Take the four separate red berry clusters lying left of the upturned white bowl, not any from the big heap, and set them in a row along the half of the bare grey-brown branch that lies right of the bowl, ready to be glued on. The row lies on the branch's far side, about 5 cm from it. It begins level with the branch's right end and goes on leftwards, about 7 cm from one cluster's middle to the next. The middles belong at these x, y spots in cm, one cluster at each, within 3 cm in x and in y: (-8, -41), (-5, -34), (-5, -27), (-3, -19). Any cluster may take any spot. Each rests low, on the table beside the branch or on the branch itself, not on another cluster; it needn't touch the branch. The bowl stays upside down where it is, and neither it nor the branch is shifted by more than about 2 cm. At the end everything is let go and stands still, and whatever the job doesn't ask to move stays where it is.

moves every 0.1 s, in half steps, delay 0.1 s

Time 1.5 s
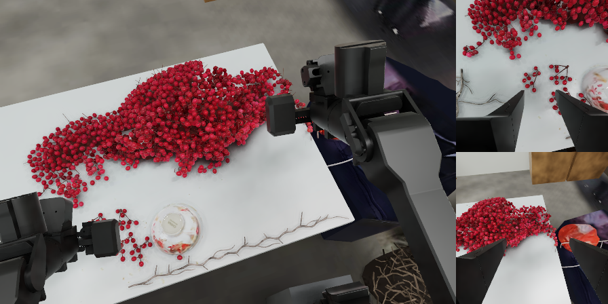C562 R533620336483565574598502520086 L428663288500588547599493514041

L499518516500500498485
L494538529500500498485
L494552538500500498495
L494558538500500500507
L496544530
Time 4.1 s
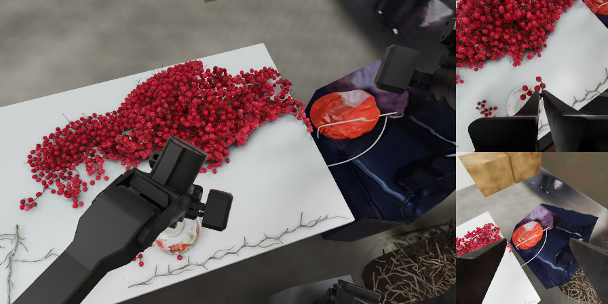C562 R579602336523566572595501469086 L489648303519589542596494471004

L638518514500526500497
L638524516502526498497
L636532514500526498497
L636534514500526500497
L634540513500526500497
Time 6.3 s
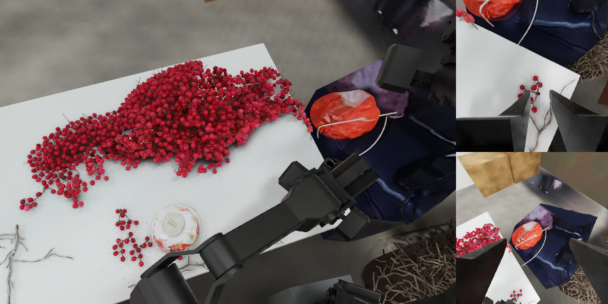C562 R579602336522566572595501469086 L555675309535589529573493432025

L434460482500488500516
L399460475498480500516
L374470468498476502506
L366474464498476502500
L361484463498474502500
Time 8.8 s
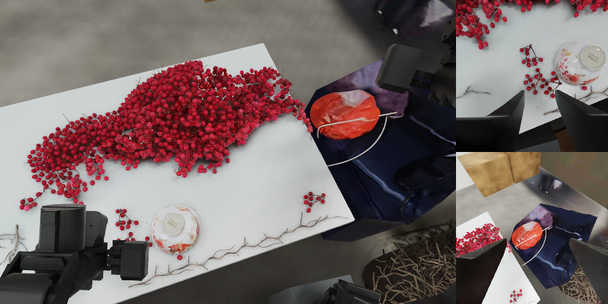C562 R579602336522566572595501469086 L444662280508592539600492498040

L503542517500500502486
L504558521498500502495
L503558525498500500506
L502542521
L502530513
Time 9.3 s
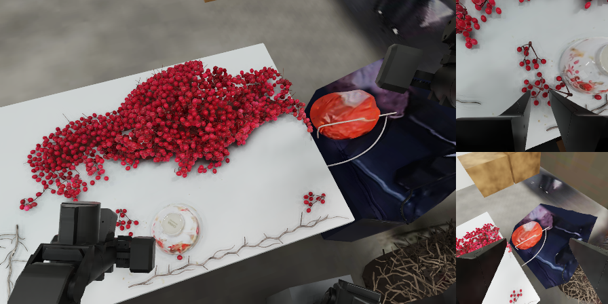C562 R579602336522566572595501469086 L444673285507592538600493499024

L501514504500500502475
L500506502500500500475
L500500502500500500489
hold
hold
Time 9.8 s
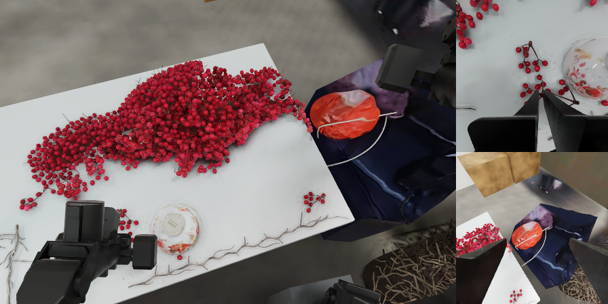C562 R579602336522566572595501469086 L444676286507592538600493499004

hold
hold
L502480500
L504458501
L518422504500504500497
L531396506502506500497
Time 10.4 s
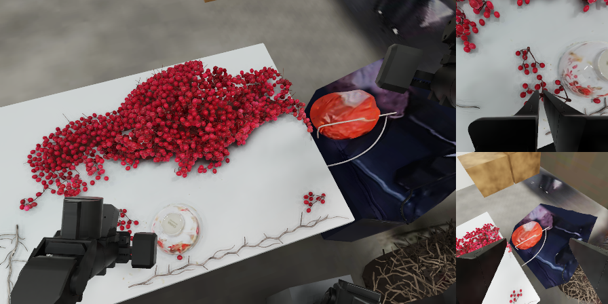C562 R579602336522566572595501469086 L445670286507592538600493498004

L563394513500512500497
L588406520500516500497
L613434525500522500497
L625456530500524500497
L632482531500526500497
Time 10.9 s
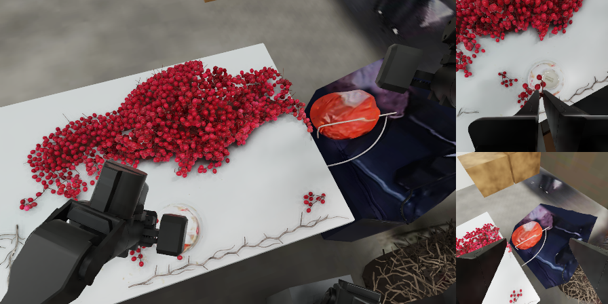C562 R579602336522566572595501469086 L465649291512592537598493484004

L634494534502526500497
L632512531500526500497
L632520533500526500497
L630530533500526500497
L630538531500526500497
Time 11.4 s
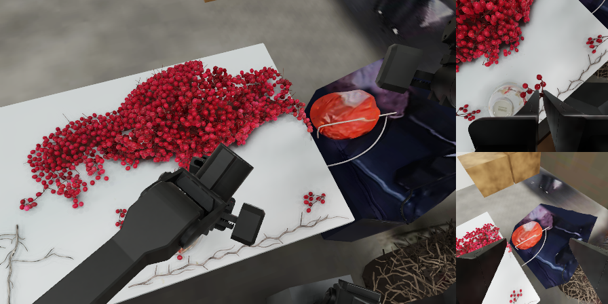C562 R579602336522566572595501469086 L499650299520592533592494462004

L627548528500524500497
L625554528500524500497
L609560526500522500497
L598562522500520500497
L572558519500514500497
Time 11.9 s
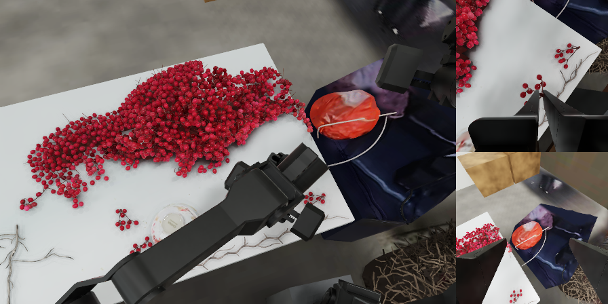C562 R579602336522566572595501469086 L529664305526593528583494444004

L552556513500510500497
L527542506500506500497
L512532502
L504516501500502500523
L500506500500502500523
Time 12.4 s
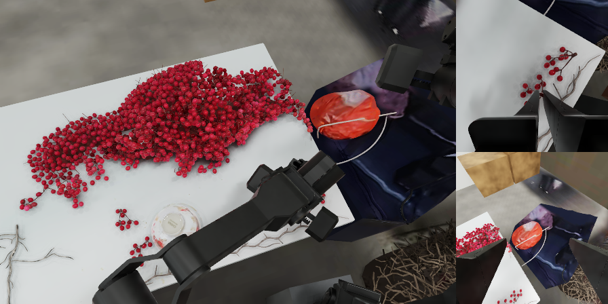C562 R579602336522566572595501469086 L538675307527593526579494439005

L500502500500500500519
hold
hold
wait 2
L486482497500496500500
L472462498500490500500
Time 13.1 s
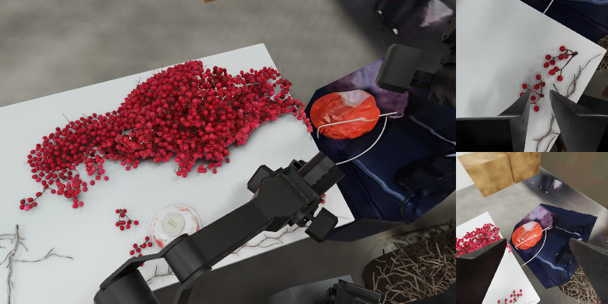C562 R579602336522566572595501469086 L538676307528593526579494438025

L426452493500472500516
L386456489500456500516
L360464486500448500506
L350474484500446500500
L346482483500444500500
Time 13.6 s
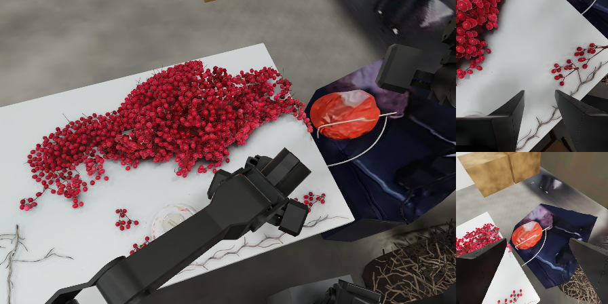C562 R579602336522566572595501469086 L510664305517592534595494469040

L346486483500442500500
L347490481500442500500
L345492480500444502500
L345496480500444502500
L347498481500444500500
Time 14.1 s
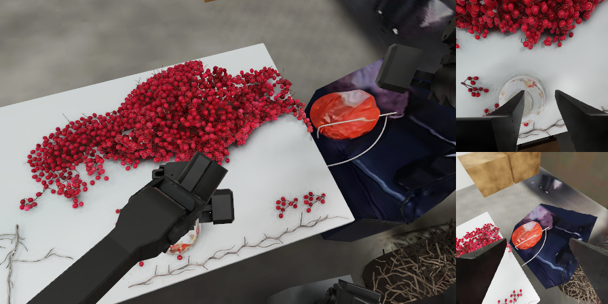C562 R579602336522566572595501469086 L476661301500592539599494514040

L361502482500448500500
L373506482500452500500
L411510488500468500500
L442510492500480500500
L478506498500492500500
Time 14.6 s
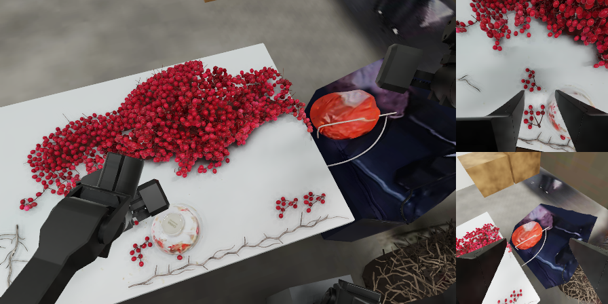C562 R579602336522566572595501469086 L445662298485592536586494551040

L492502500
hold
hold
hold
L497522505500500500486
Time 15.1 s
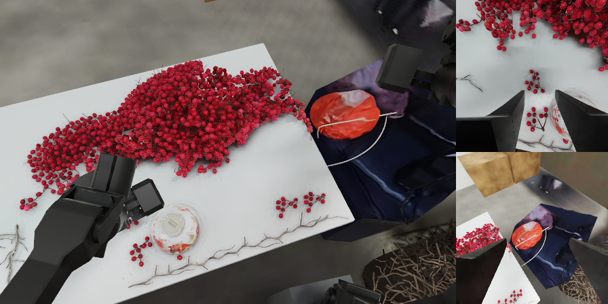C562 R579602336522566572595501469086 L444662298484592536585494552040

L493544513500500500486
L488558520500500500494
L485558521500500500507
L489544516
L491530513
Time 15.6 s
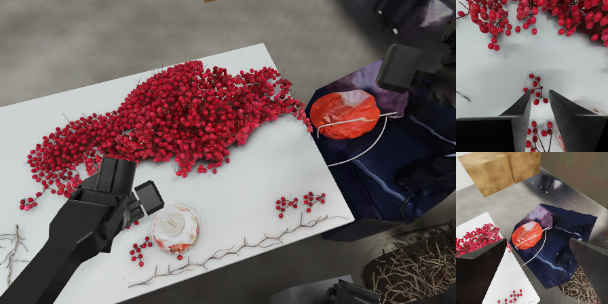C562 R579602336522566572595501469086 L441673301484592536585494552025

L497514505500500500474
L500506502500500500474
L500500500500498500488
hold
hold
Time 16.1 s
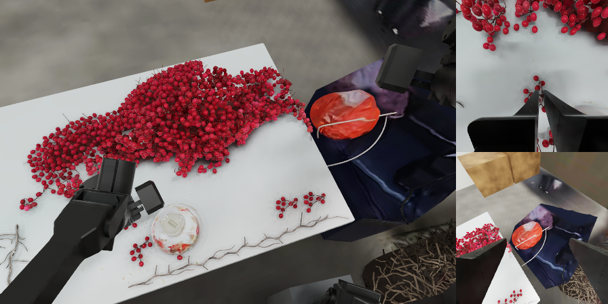C562 R579602336522566572595501469086 L441676302484592536585494552004

hold
hold
L502476500500502500496
L502450500
L526410501500514500496
L549384500500526500496
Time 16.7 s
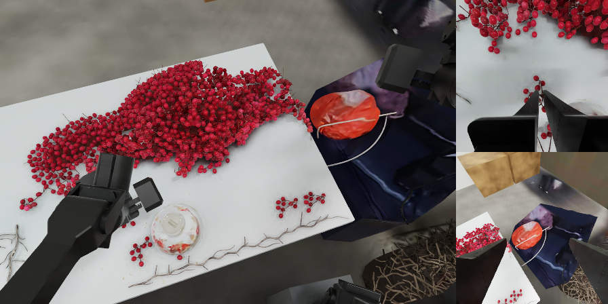C562 R579602336522566572595501469086 L442670302485592535586494551004

L588394498502548500496
L619416498502564500496
L642454496500576500496
L648478496500580500496
L648510494500582500496
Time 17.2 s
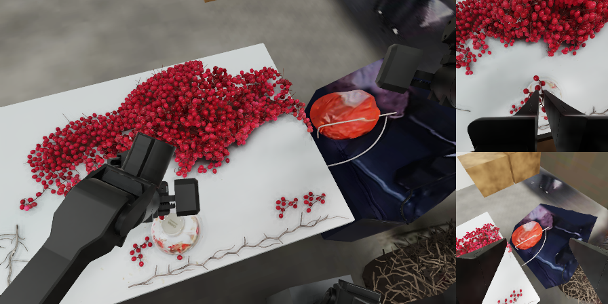C562 R579602336522566572595501469086 L468650301504592538600494505004

L650522496500582500496
L648540496500580500496
L644550495500578500496
L631562496500570500496
L621568496500564500496
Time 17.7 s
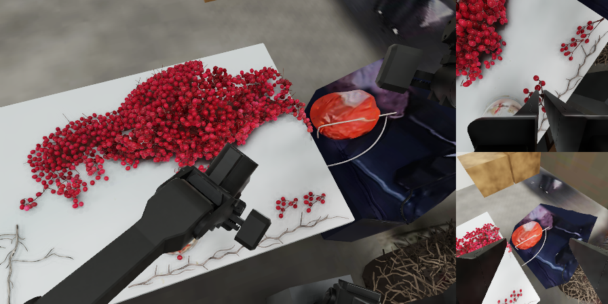C562 R579602336522566572595501469086 L508661299529593524575494435004

L591568496500548498496
L566564497500536498496
L535548499500520500496
L516536499500510500496
L506516501500502498522
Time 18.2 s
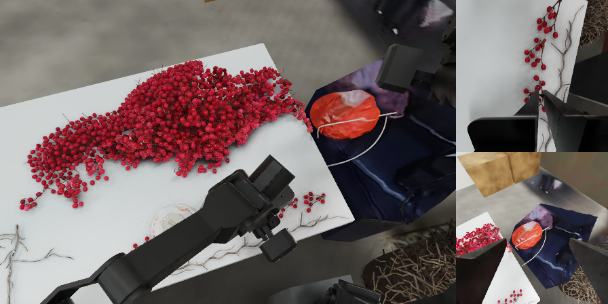C562 R579602336522566572595501469086 L522675298535593515555493417004

L502508500500500500522
L500500500500500500518
hold
hold
hold
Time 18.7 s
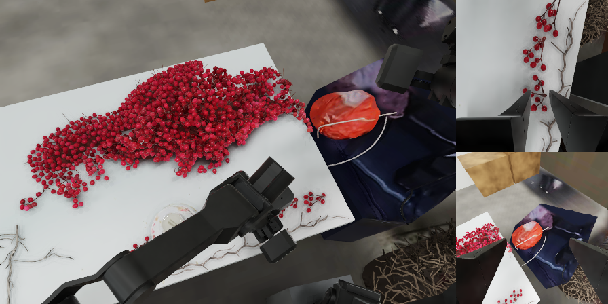C562 R579602336522566572595501469086 L522676298535593514555492417024

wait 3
L489484496500496500500
L479466494500494500500
L440452482500482500517
L404448472500468500517
L377460461500460500506
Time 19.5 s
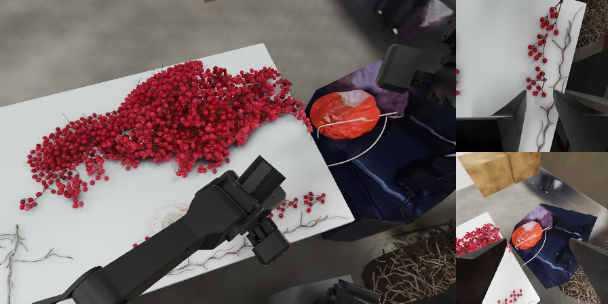C562 R579602336522566572595501469086 L514669296534592518561492421039

L370468459502456500500
L364480456500456500500
L362484457500456500500
L362492455500454500500
L362494455500454500500
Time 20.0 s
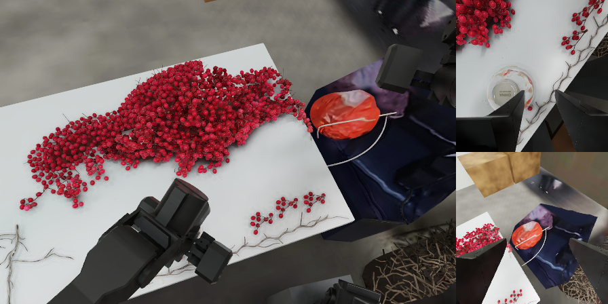C562 R579602336522566572595501469086 L481661286525592530586493450040

L375500460500458500500
L389502465500464500500
L424508474500476500500
L452512484500486500500
L481508494
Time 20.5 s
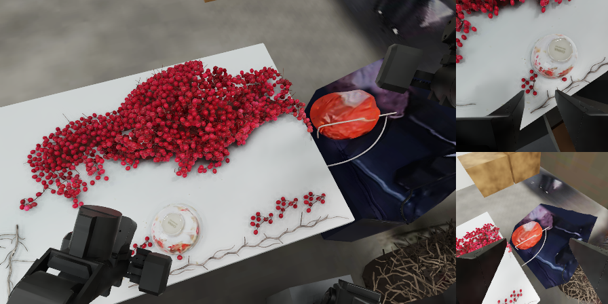C562 R579602336522566572595501469086 L455662278514592536597493478040

L494502499
hold
hold
hold
hold
L502520509500500500486
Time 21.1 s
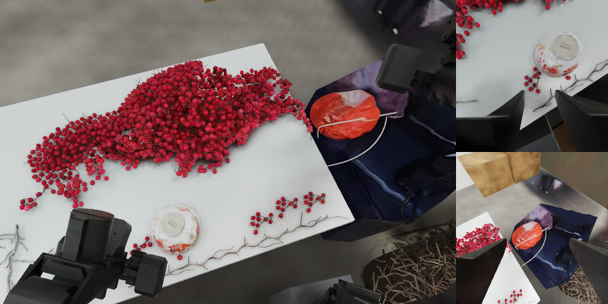C562 R579602336522566572595501469086 L453662277514592536598493480040

L506540520500498500486
L508556522500500500494
L507556526500500500507
L504544519
L503530513
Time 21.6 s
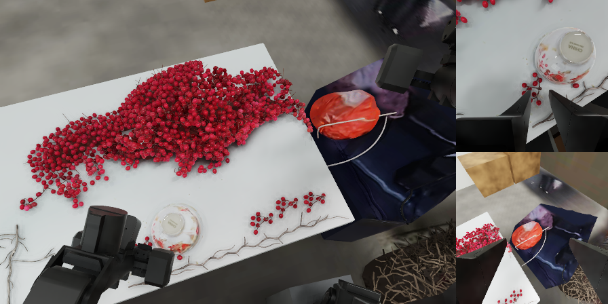C562 R579602336522566572595501469086 L455673282514592537598493480025

L501514506500500500474
L500506502500500500474
L498500500500500500488
hold
hold
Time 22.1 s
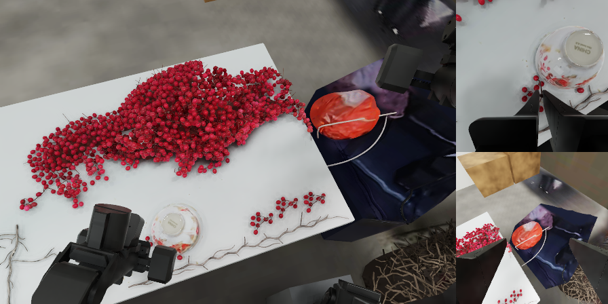C562 R579602336522566572595501469086 L455675283514592537598493480003

hold
hold
L500482500
L502460500
L516422503502504500498
L525400505500508500498
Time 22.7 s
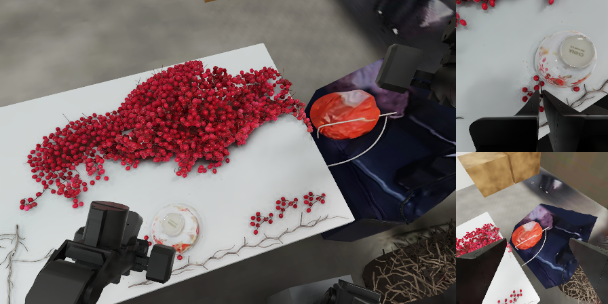C562 R579602336522566572595501469086 L455670283514592536598493479003

L558400514502516500498
L586414520500524500498
L614456523500534500498
L623492527500536500498
L625532526500538500498
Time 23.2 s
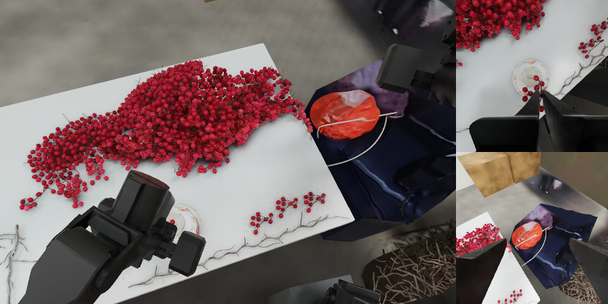C562 R579602336522566572595501469086 L478653288522592531590493456003

L619552527500534500498
L600566521500528500498
L584572519500524500498
L554568513500516500498
L537562508500512500498
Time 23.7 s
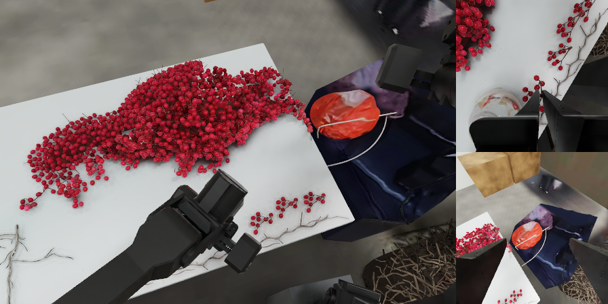C562 R579602336522566572595501469086 L500667292528592526578494438003

L518544504500506500498
L508532502
L502514502500500498523
L502506500500500498523
L500502500500500500519
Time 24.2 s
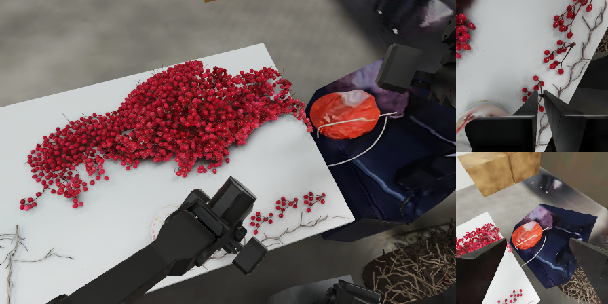C562 R579602336522566572595501469086 L503676293530592525576493435017

hold
hold
hold
L498478500
L497456495
L492420490500500500540
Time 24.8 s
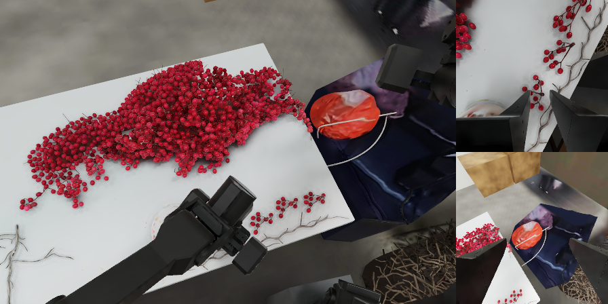C562 R579602336522566572595501469086 L503673292529592524576493435025

L487402483500500500540
L485406483502500500540
L485422483500500500524
L488446487500500500510
L491464492
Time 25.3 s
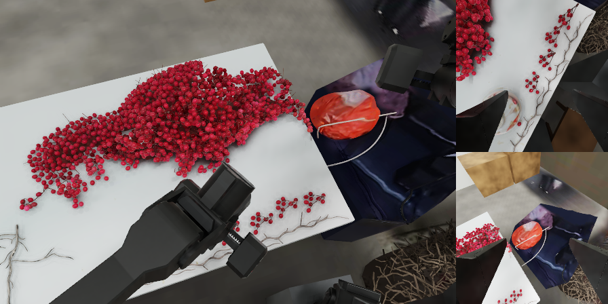C562 R579602336522566572595501469086 L500653289529592524575494435085

L497484495
L498492498
hold
hold
hold
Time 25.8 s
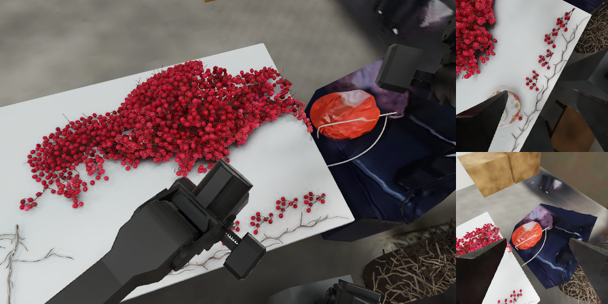C562 R579602336522566572595501469086 L500650288529592524575494435085

hold
hold
hold
hold
hold
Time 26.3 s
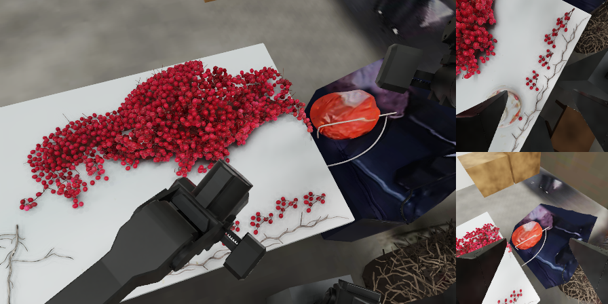C562 R579602336522566572595501469086 L500649288529592525575494435085

hold
hold
hold
hold
hold
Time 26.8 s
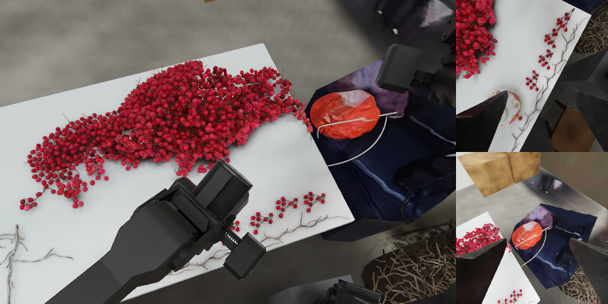C562 R579602336522566572595501469086 L500649288529592525575494435085

done
